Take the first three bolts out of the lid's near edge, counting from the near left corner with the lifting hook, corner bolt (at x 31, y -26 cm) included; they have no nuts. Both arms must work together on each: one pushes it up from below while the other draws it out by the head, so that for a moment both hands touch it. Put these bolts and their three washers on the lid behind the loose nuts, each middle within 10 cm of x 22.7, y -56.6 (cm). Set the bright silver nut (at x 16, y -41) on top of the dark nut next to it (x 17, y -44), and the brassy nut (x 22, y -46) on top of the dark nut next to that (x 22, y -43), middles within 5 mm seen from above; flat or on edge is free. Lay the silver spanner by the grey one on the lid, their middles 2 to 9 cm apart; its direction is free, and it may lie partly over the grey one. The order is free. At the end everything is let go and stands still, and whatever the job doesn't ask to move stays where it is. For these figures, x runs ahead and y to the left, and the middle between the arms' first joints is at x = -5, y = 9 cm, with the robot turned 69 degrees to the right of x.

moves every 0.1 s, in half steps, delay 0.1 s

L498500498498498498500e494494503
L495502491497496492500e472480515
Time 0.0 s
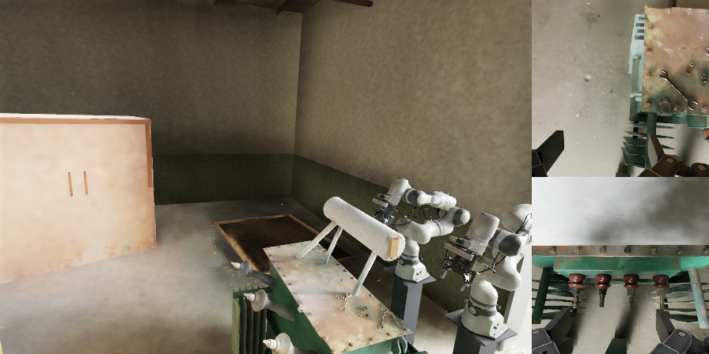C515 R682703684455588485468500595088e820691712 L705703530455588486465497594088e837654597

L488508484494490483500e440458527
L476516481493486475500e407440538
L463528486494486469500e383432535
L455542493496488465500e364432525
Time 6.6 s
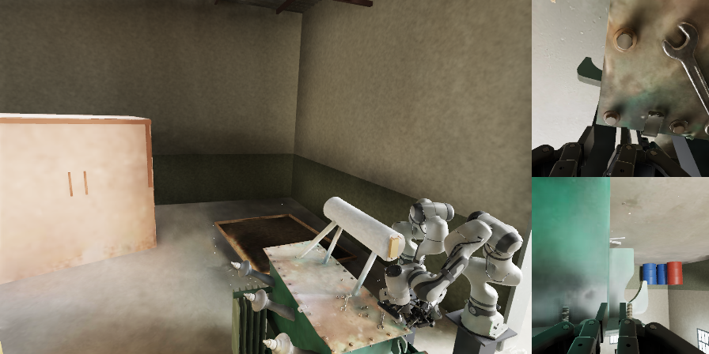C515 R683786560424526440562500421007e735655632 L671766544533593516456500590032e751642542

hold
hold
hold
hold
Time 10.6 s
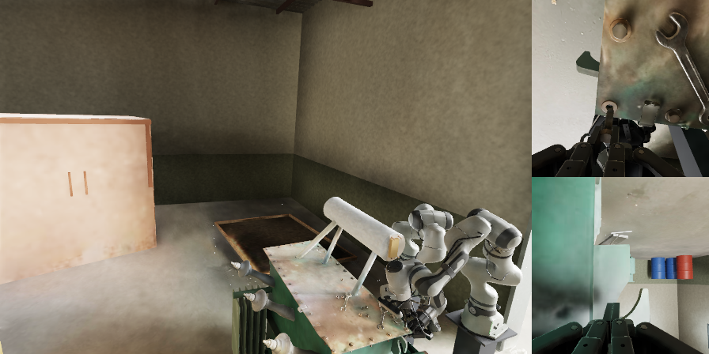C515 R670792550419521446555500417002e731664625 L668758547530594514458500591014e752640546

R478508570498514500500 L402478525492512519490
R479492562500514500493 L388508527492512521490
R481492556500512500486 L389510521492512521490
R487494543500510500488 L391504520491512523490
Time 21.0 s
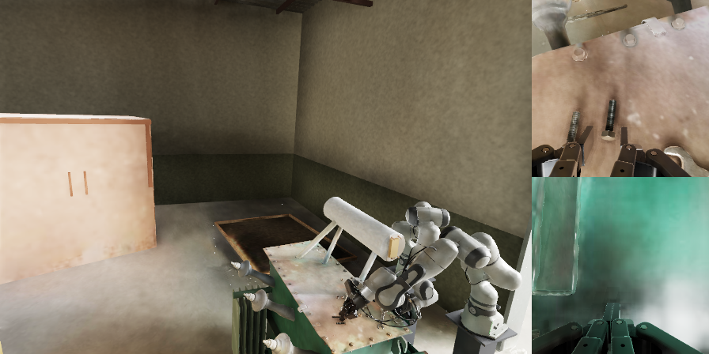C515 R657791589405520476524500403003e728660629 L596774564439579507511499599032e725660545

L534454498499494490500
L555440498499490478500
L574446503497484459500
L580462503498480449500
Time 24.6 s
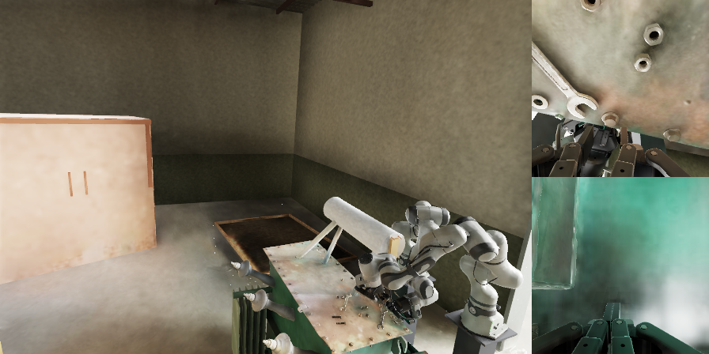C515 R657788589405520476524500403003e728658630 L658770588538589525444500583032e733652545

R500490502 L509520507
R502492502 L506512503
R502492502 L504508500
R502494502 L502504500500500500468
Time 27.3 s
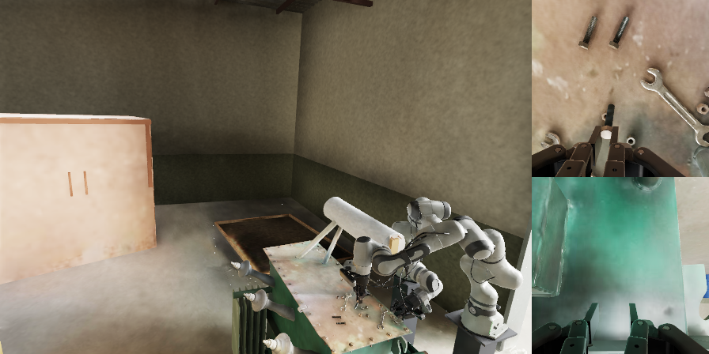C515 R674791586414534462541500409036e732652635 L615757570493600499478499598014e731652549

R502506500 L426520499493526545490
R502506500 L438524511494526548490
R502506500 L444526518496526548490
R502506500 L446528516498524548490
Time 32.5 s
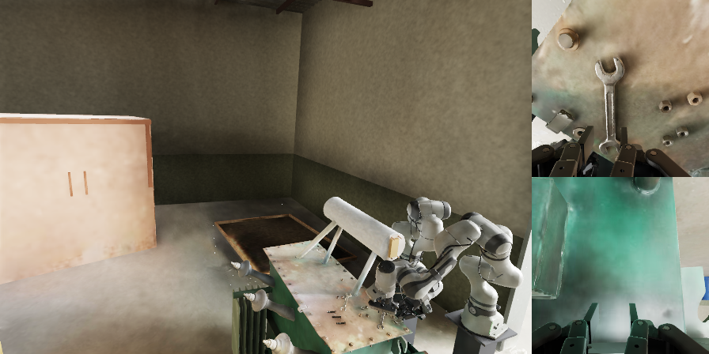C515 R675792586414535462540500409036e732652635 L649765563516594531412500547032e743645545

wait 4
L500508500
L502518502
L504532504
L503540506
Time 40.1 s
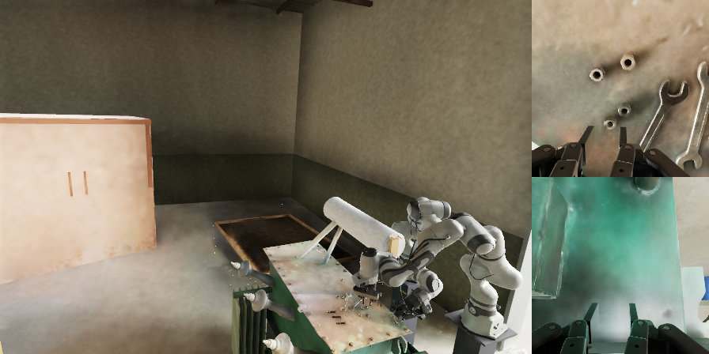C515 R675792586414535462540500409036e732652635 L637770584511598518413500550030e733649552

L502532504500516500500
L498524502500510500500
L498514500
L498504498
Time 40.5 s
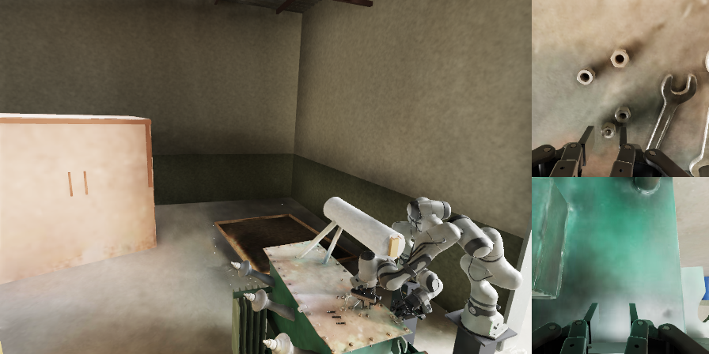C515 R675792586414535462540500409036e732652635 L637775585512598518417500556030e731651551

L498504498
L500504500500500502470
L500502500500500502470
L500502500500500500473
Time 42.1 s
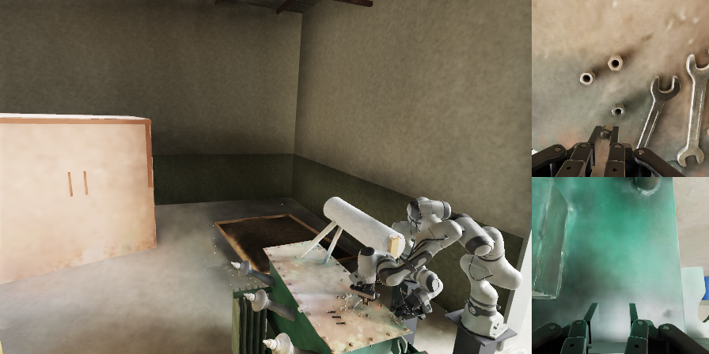C515 R675792586414535462540500409036e732652635 L633769583511598517417499555014e732651552

L485526494
L498518500
L498508500
L500504500
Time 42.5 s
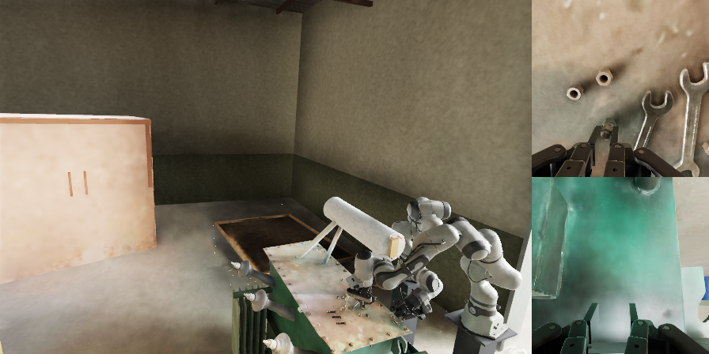C515 R675792586414535462540500409036e732652635 L631772583512598518417500556014e728654551

L500506500
L498506500
L498504500
L498502500500500500514
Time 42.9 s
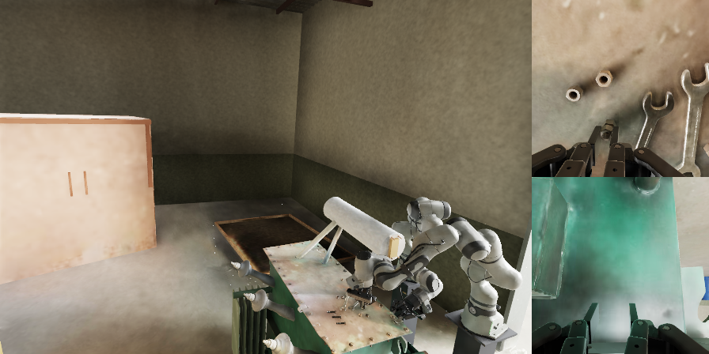C515 R675792586414535462540500409036e732652635 L631773583512598518417500556014e728654551

L498500500500500500514
L498500500500500500514
L500500500500500500505
hold
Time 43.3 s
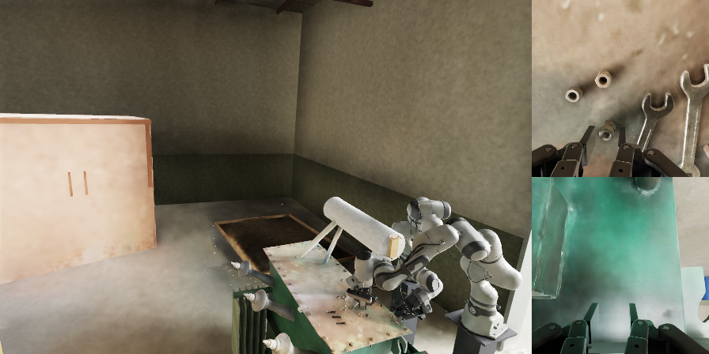C515 R675792586414535462540500409036e732652635 L631773583512598518417500556028e729654551

hold
L500488500
L500476500
L493458489498486500500
L489448477496474502500
L483468460496464502500
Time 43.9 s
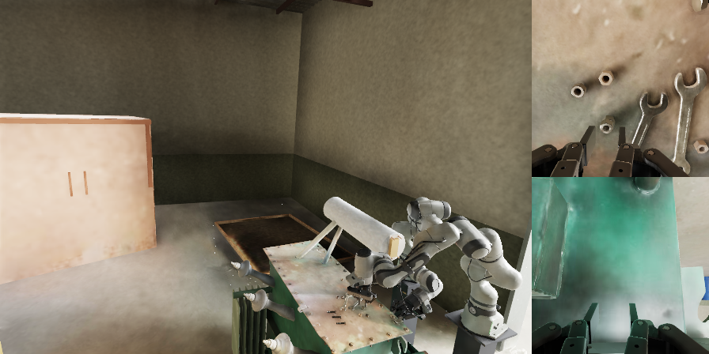C515 R675792586414535462540500409036e732652635 L629766580509598517412500547028e730652551

L481490456496456502500
L478508461496460502500
L479504469496466504500
L484500480496474502500
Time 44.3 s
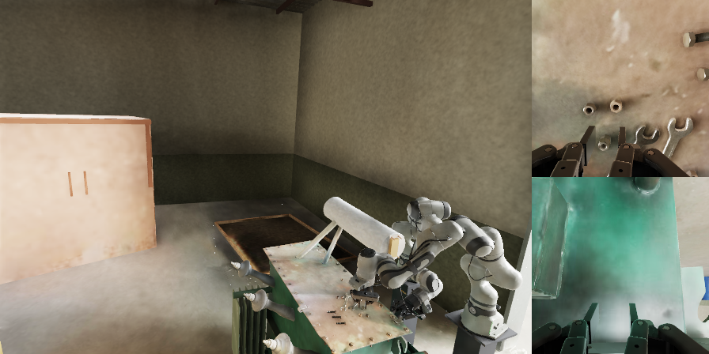C515 R675792586414535462540500409036e732652635 L625766572504599515402500520028e731651552

L488502481496478502500
L493506487498488500500
L496508496
L498506500
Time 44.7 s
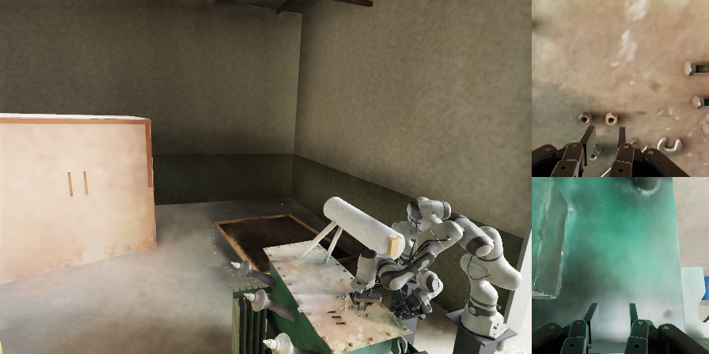C515 R675792586414535462540500409036e732652635 L624766569502599514401500511028e731651552

hold
hold
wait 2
L500514502
L500526504
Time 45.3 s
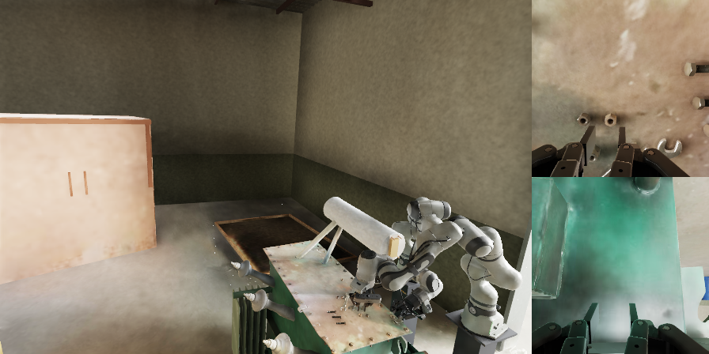C515 R675792586414535462540500409036e732652635 L623767569502599514401500511028e730652552

L502538504
L500540504500498500500
L500526502
L500516502
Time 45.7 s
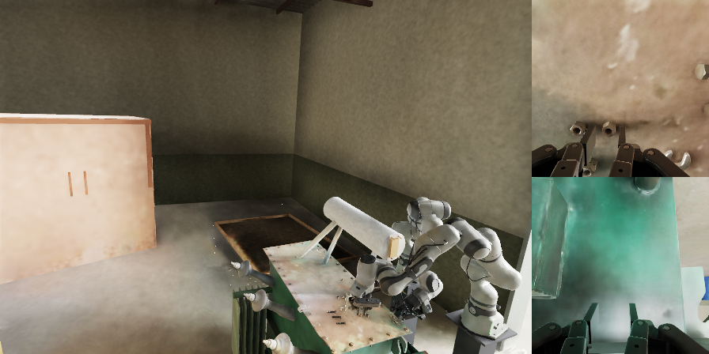C515 R675792586414535462540500409036e732652635 L623775570502599514401501510028e728654551

L500506500
L500504498
L500504500500498500472
L500502500500498502472
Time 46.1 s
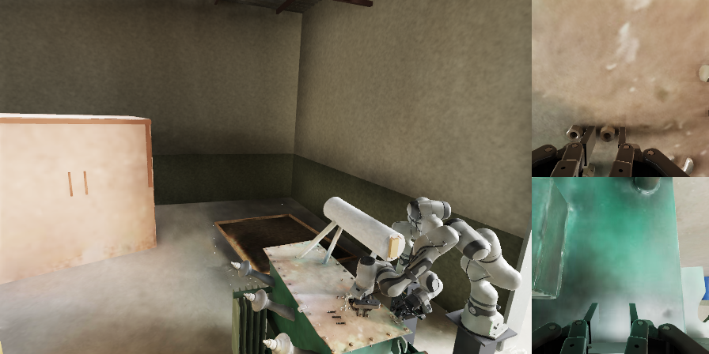C515 R675792586414535462540500409036e732652635 L623776570502599514401501510025e728655551

L500500500500500502476
L502500500500500500486
L504500500500500500487
L502500500500500500487
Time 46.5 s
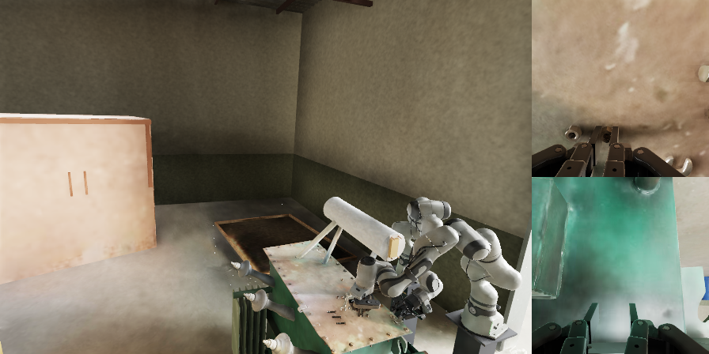C515 R675792586414535462540500409036e732652635 L623776570501599514400500510013e728655551

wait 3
L500494500
L500486500
L510470501
L520458500
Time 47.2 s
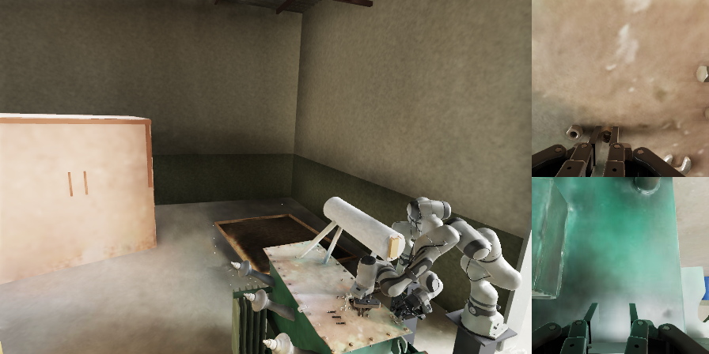C515 R675792586414535462540500409036e732652635 L624773570501599514400500510013e730653551

L538470498
L549488496
L540514499
L522520501
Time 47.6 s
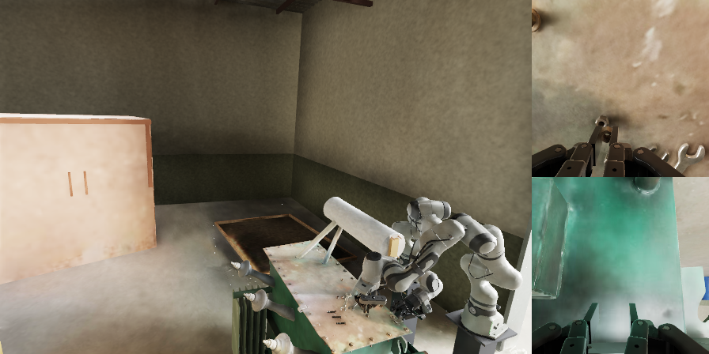C515 R675792586414535462540500409036e732652635 L632770569501599514400500510013e735648552

L506518503
L500512502
L496506500
L496506500
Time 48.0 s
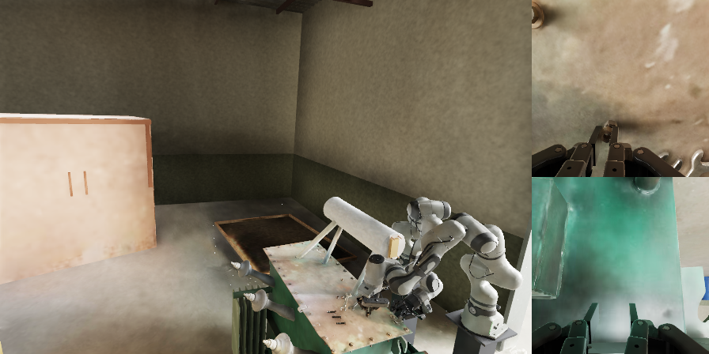C515 R675792586414535462540500409036e732652635 L633773569501599514400500510013e735648552

L496504500
hold
L498500500500500500515
L498498500500500500515
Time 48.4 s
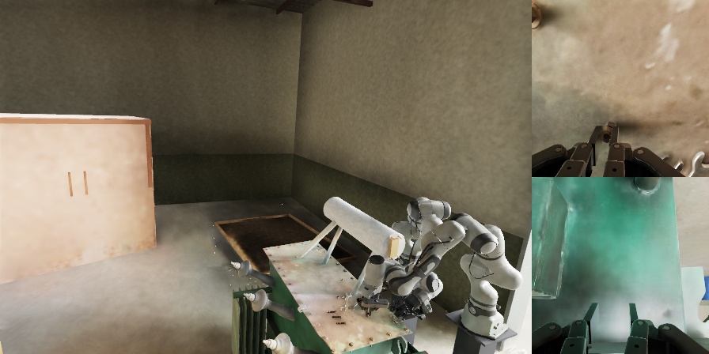C515 R675792586414535462540500409036e732652635 L633773569501599514400500510013e735648552

L498500500500500500515
L498500500500500500506
hold
hold
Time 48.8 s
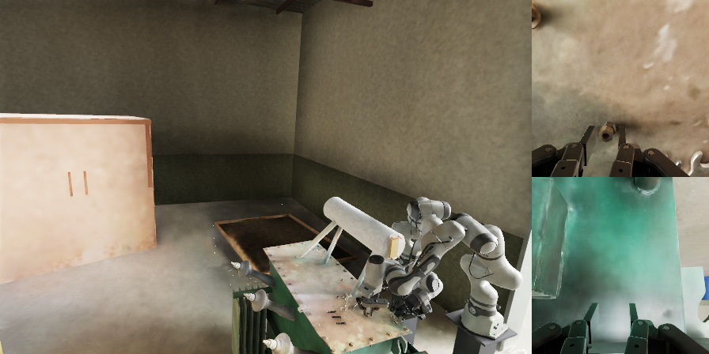C515 R675792586414535462540500409036e732652635 L632773569501599514400500510029e735648552

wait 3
L500486500
L500474500
L522456517510500497500
L544450533523502497500
L571470548532502498504
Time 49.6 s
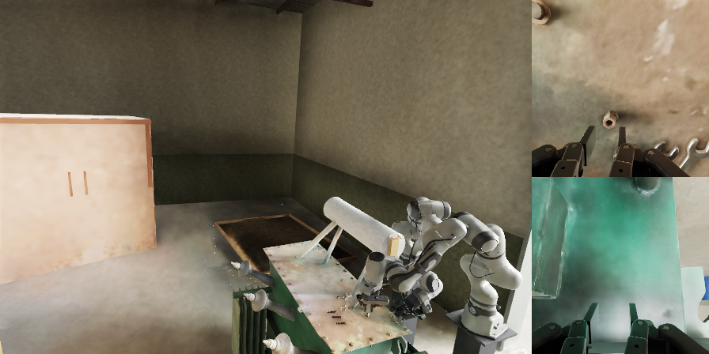C515 R675792586414535462540500409036e732652635 L636766572503598521401501510029e739645553

L582490554534500498500
L580504558524500499506
L565500550510502501500
L553498542
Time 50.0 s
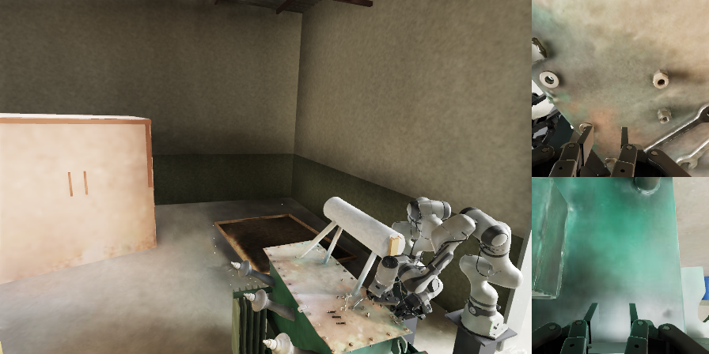C515 R675792586414535462540500409036e732652635 L651765583505593537401500511035e747639555

L548504536
L532516518
L521524510
L506522503
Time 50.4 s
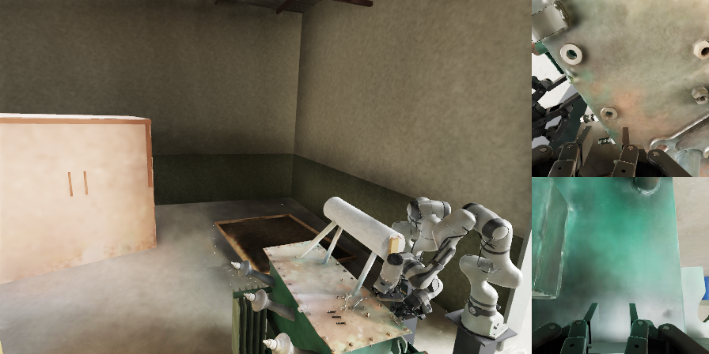C515 R675792586414535462540500409036e732652635 L658767588505593537401500512035e751637559

L502516500
L498508498
hold
hold
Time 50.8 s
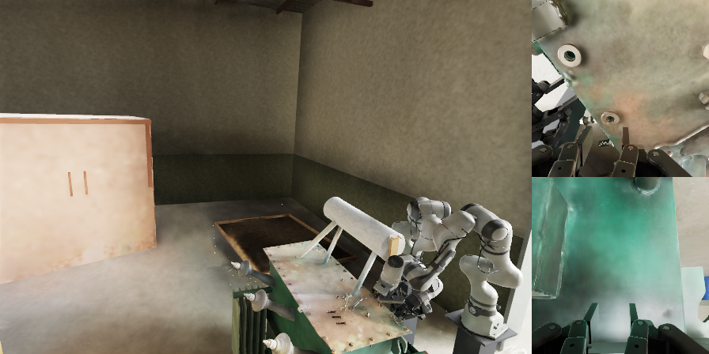C515 R675792586414535462540500409036e732652635 L658769588504593537401500512035e750637558

hold
L501510506
L503520510
L502528514
L501528510
L500520504
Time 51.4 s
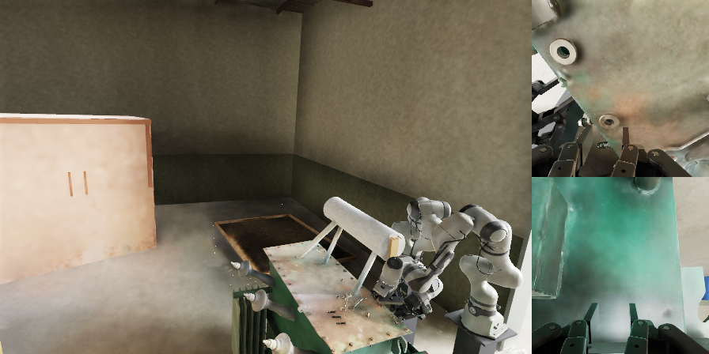C515 R675792586414535462540500409036e732652635 L659774591504593537401500512035e748638557

L500514502
L500506498
L500504500
L500504500500500500465
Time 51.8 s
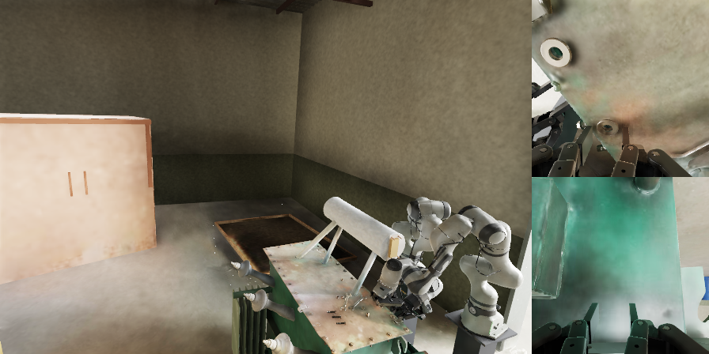C515 R675792586414535462540500409036e732652635 L659775591504593537401500512035e747639556

L500504500500500500465
L500504500500500500468
L502500498500500500477
L502498498500500500477
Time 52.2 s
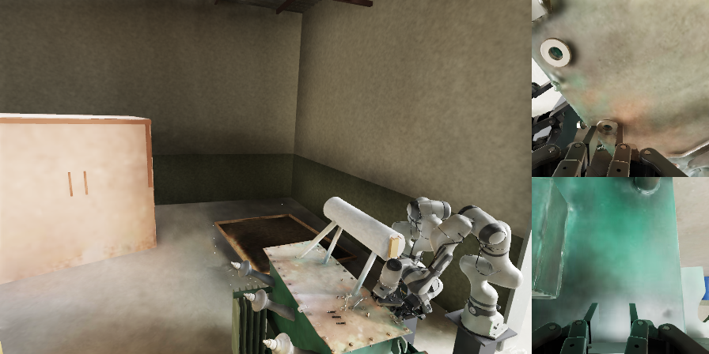C515 R675792586414535462540500409036e732652635 L658775591505593537401500512024e747639557

L502498498500500500477
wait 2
L502484500
L502468500
L477446493
L453436487
L416454476
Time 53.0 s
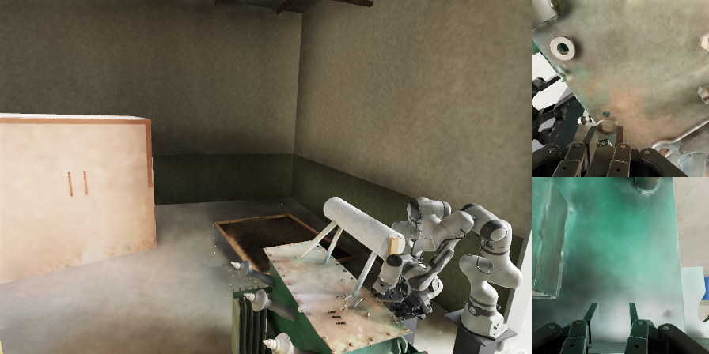C515 R675792586414535462540500409036e732652635 L654766590504593537401499512024e747639557

L399478468
L385500469
L387502467
L393496467
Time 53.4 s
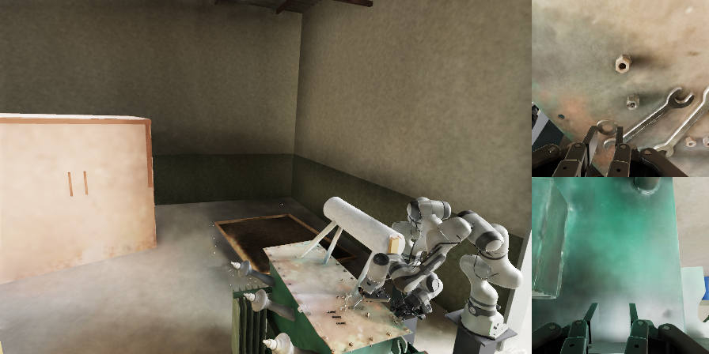C515 R675792586414535462540500409036e732652635 L633763583504592538401499512024e736648550

L395498470
L404508473
L414516476
L436526482
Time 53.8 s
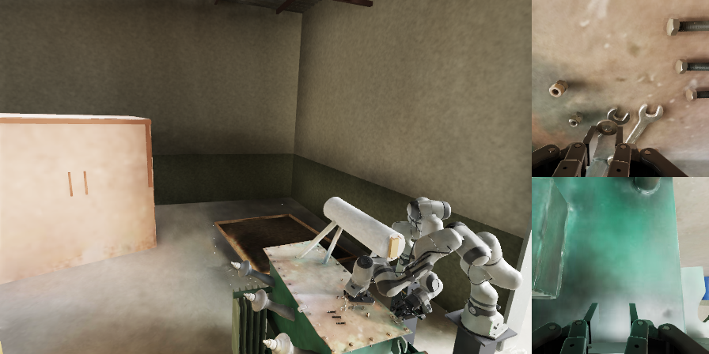C515 R675792586414535462540500409036e732652635 L614765577504592538401500512024e724661546

L449534486
L473538491
L489536495
L500524498
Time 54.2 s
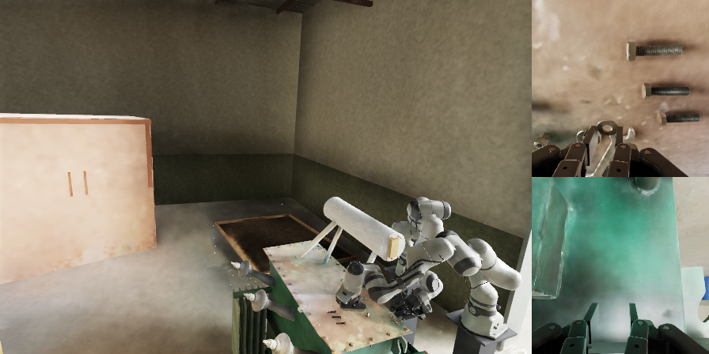C515 R675792586414535462540500409036e732652635 L607772575505592538401501512024e717670546

L498514500
L498510500
L498508500
L498504500500500500514
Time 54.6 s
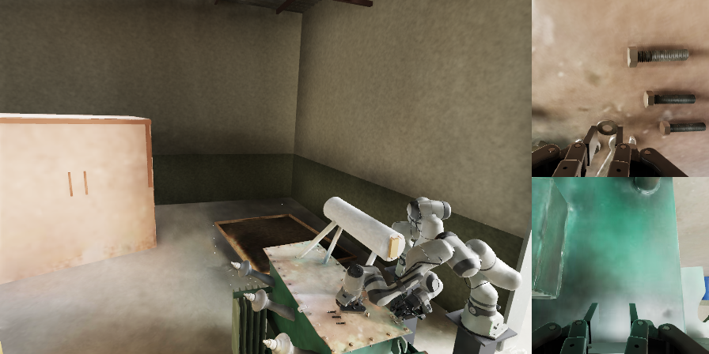C515 R675792586414535462540500409036e732652635 L607774575505593538401501512024e717671546

L498500500500500500514
L498500500500500500514
L498500500500500500506
hold
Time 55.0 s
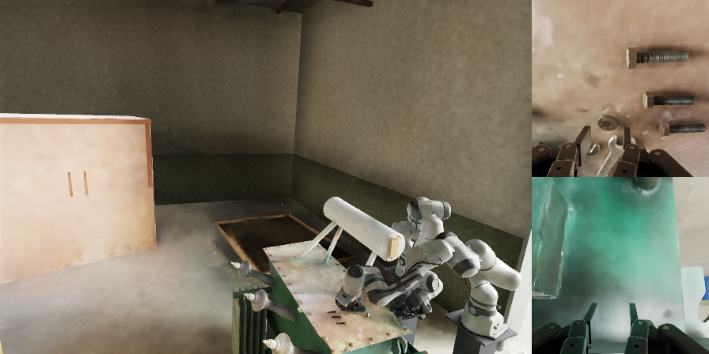C515 R675792586414535462540500409036e732652635 L607774575505592538401500512038e717672546

hold
hold
hold
L500488500
L500474500
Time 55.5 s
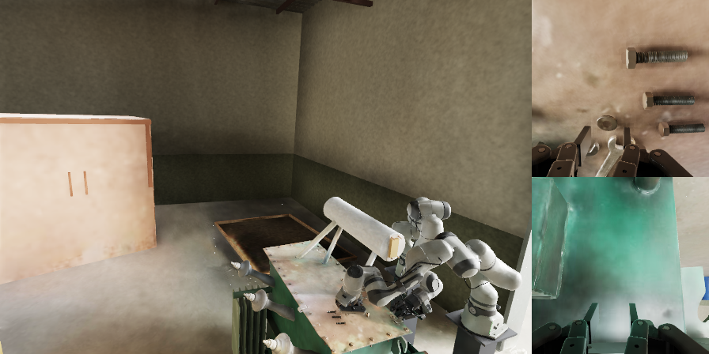C515 R675792586414535462540500409036e732652635 L607774575505593538401500512038e718670546

L529454495496500502500
L559444495492500501500
L598464489488498503500
L614488487486498502500
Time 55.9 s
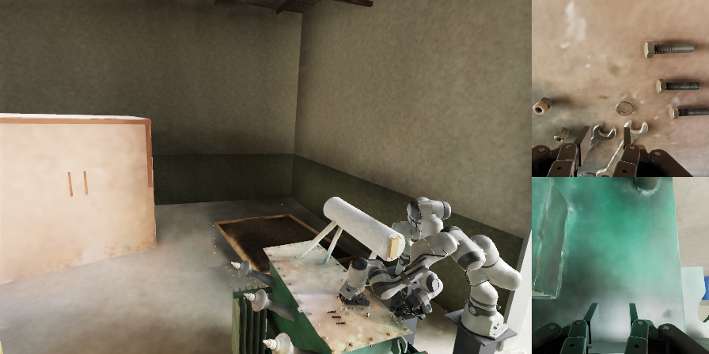C515 R675792586414535462540500409036e732652635 L616764573505595532401501512038e725660548

L620510488486498502500
L616504489487500505500
L612498489487500505500
L614500487486498502500
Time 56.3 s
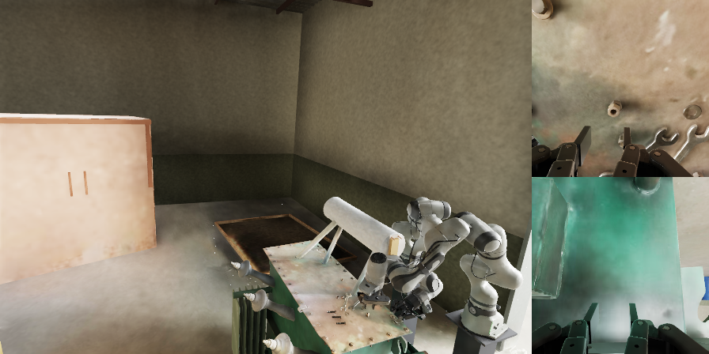C515 R675792586414535462540500409036e732652635 L640765570503597522401500512038e742643554

L600502487488498503500
L588500490490500503500
L574504490492500503500
L565508491492500503500
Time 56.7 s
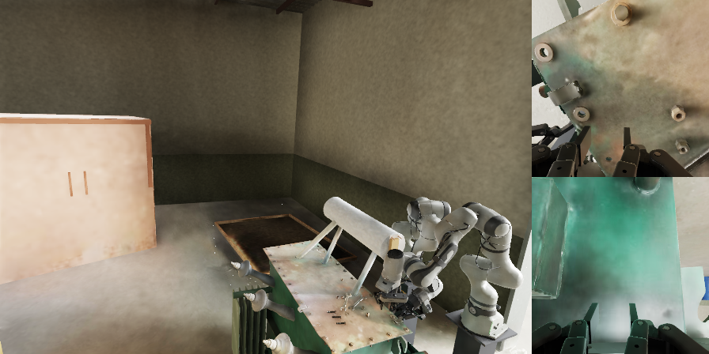C515 R675792586414535462540500409036e732652635 L658765568502599514401501512038e755635563

L547516497494500501500
L535520496
L514518498
L506516497
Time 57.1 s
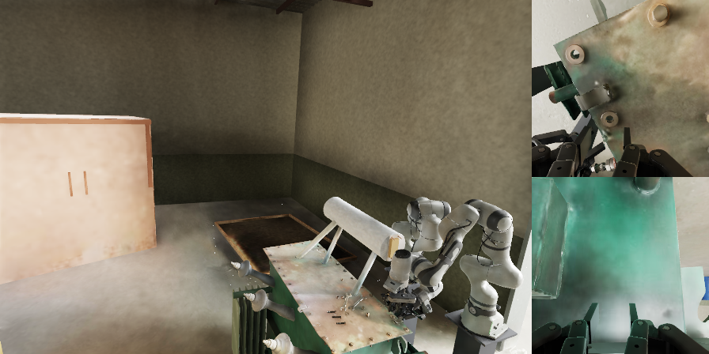C515 R675792586414535462540500409036e732652635 L665768567502599511401501512038e760633567

L502510500
L502506500
hold
hold
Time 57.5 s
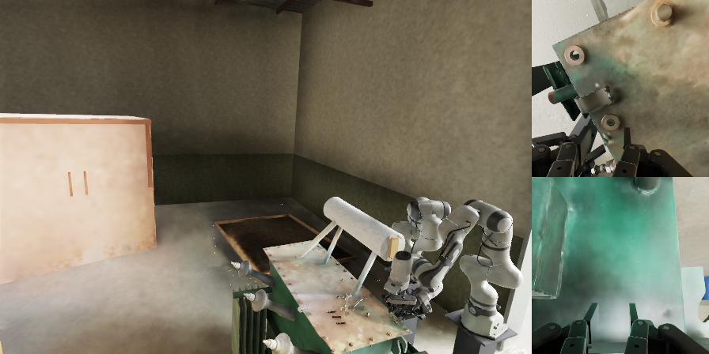C515 R675792586414535462540500409036e732652635 L665769567502599511401500512038e759633567

L502512500498498502500
L502524502
L500534504
L498536504
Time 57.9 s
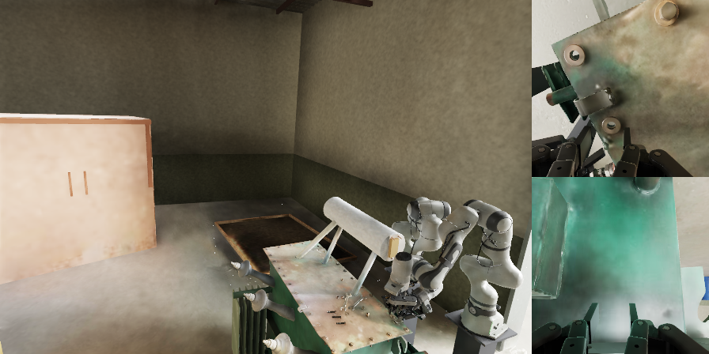C515 R675792586414535462540500409036e732652635 L666773568501599510401500511038e758633566

L498524502
L500514500
L500506500
L500506500
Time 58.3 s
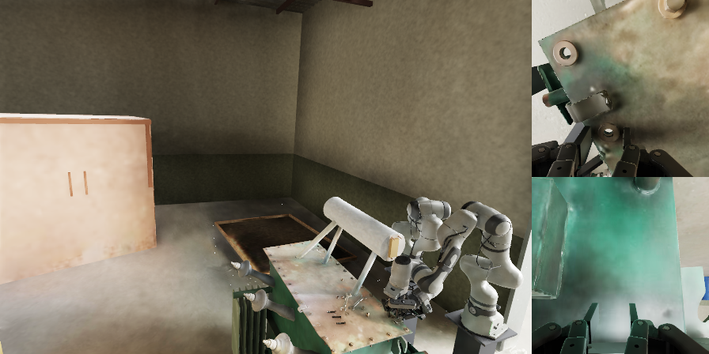C515 R675792586414535462540500409036e732652635 L666776568501599510401500511038e755634563

L498506500498500500463
L498506500498500500463
L500500500
L500500500500500500510
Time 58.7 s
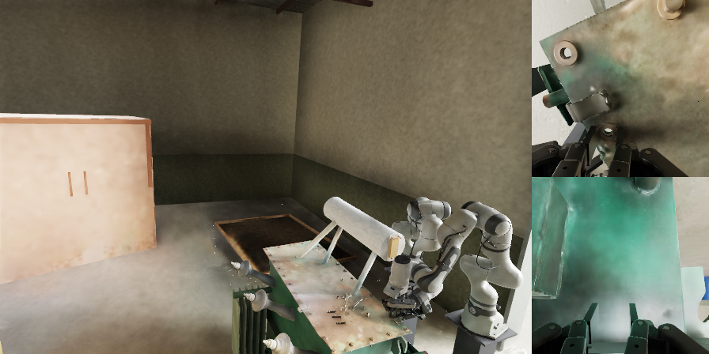C515 R675792586414535462540500409036e732652635 L665776568501600509401500511023e755634563

L500500500502500500511
L500500500502500500511
hold
hold
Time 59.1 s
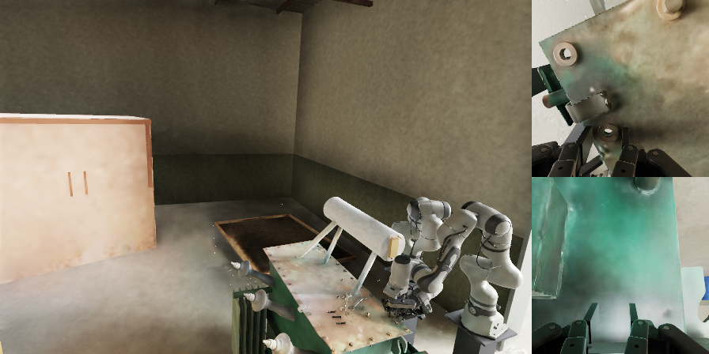C515 R675792586414535462540500409036e732652635 L665776568501600510401500511035e755634563

hold
hold
hold
L502502500500500500495
